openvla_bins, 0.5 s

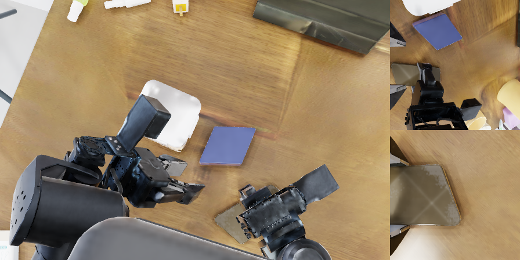R 122 169 892, 0 20 98, 48 86 -18, 73. L -13 84 746, 70 12 70, 52 59 -62, 50. Camera 913, 0 -20 -98

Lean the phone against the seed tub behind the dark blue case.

125 118 106 151 115 127 144 128 128 128 128 128 128 119
